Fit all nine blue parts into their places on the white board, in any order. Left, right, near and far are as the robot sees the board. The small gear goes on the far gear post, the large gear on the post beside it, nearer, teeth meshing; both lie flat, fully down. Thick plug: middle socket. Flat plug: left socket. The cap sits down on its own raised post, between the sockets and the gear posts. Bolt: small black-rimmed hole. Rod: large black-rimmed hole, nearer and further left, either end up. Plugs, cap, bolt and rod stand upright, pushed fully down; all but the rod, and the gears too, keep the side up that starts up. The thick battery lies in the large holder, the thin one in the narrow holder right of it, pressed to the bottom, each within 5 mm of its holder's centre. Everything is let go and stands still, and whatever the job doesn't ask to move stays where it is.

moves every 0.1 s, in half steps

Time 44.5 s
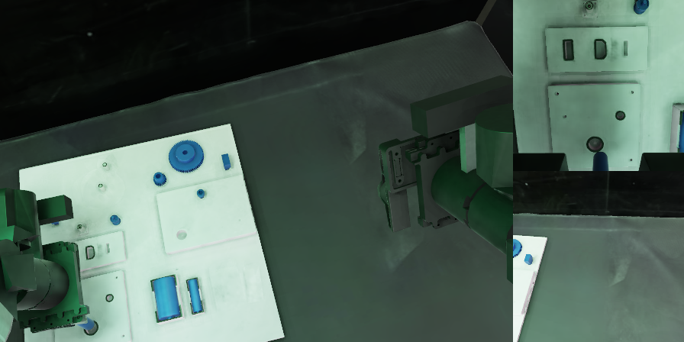C565 R539633306475565571594500533073 L431670269496599516597500523013

L504524489494500498490
L503520493
L502514494
L501508498
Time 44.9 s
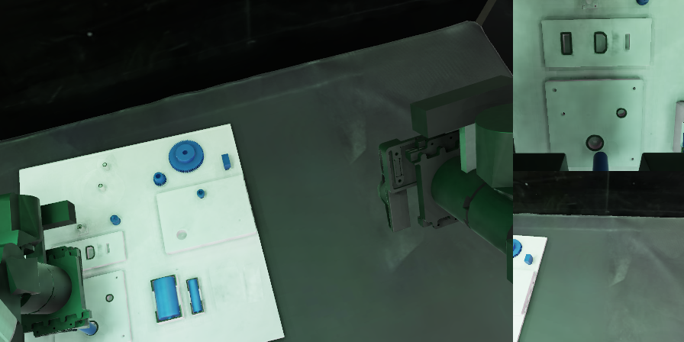C565 R539633306475565571594500533073 L431672267496599515597500523013

L500508500
L500506500
L500504500
hold
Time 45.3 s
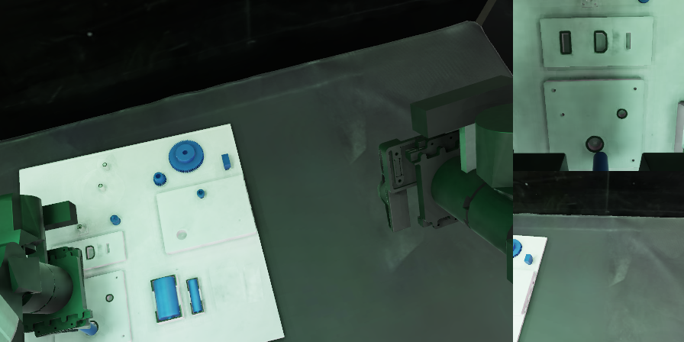C565 R539633306475565571594500533073 L431673267497599514597500523013

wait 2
L497504501
L494508504
L492512503
L491514501
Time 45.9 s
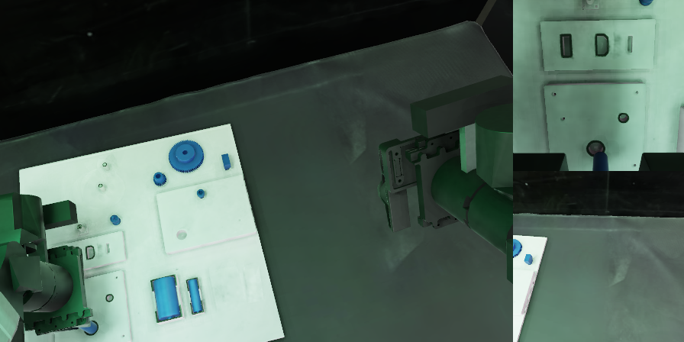C565 R539633306475565571594500533073 L431674268496599514597500523013

L492512499
L494510500
L496508500
L496506500
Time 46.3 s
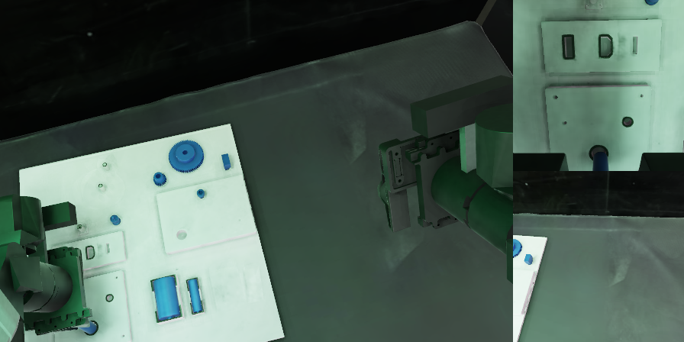C565 R539633306475565571594500533073 L430676268496599514597500523013

L496504499
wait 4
L498502499
L500504500
L500506500
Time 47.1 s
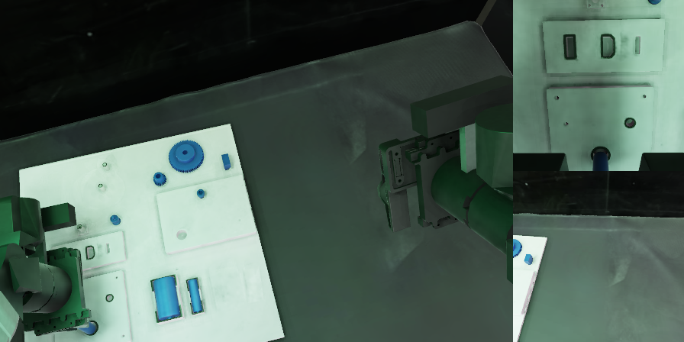C565 R539633306475565571594500533073 L429676268496599514597500523013

L500506500
L500506500
hold
L499502502
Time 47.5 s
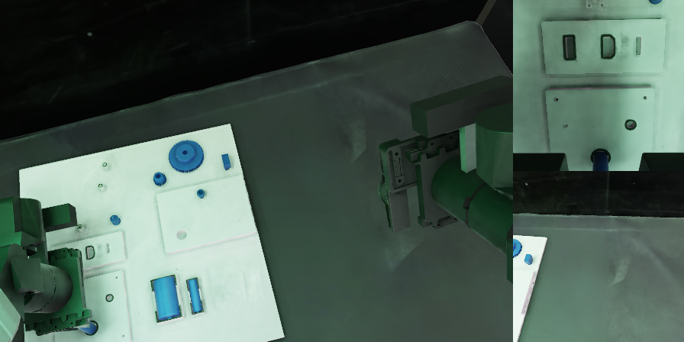C565 R539633306475565571594500533073 L429677268496599514597500523013

hold
L499502502
L499502504
L500504504
L499504504
L499502504
L499498502504500501490
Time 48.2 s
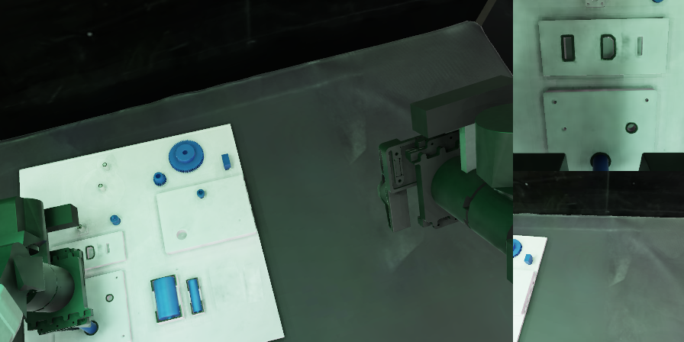C565 R539633306475565571594500533073 L429679269497599513597500523013

L500500500507498503490
L501500498509498504490
L501500496513500505490
L502502494516500504490
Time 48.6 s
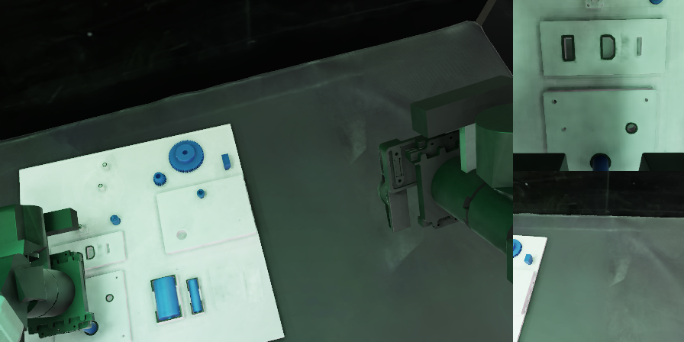C565 R539633306475565571594500533073 L429679268496598518597500523013

L501502496512500502490
hold
hold
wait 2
L501500498500500500507
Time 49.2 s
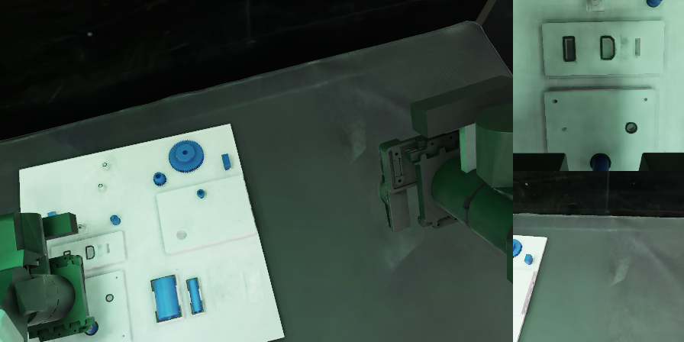C565 R539633306475565571594500533073 L429679268495598521597500523013

L500500500
L500498500500500500515
L500498500500500500515
L499498502502500501509
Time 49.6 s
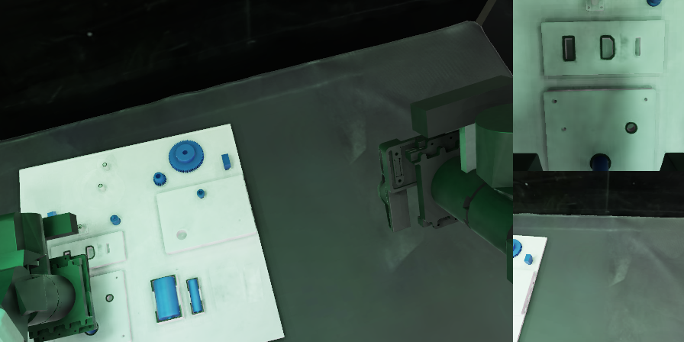C565 R539633306475565571594500533073 L429679268495598521597500523028

hold
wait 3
L500490500
L500480500
L500470500
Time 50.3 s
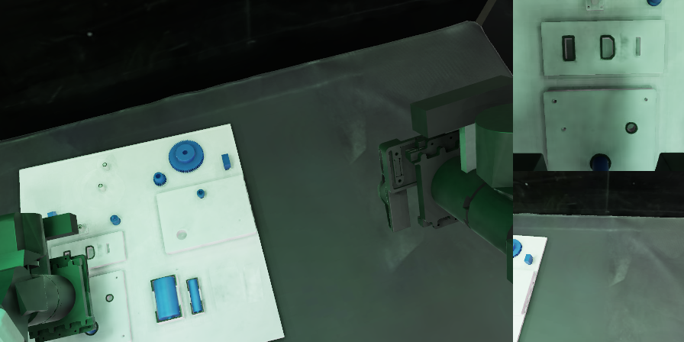C565 R539633306475565571594500533073 L430679267495598520597500523026

L499460502
L502440524507502503500
L504420546514506503500
L515420574520510503500
